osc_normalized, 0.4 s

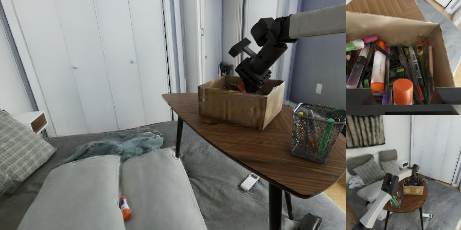R 625 -19 67, 63 12 -77, 44 -86 24, 24. Camera 32 465 304, 88 -28 -39, -32 -94 -6

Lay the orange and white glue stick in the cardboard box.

[0.000, 0.001, 0.003, 0.001, 0.002, 0.006, 0.55]
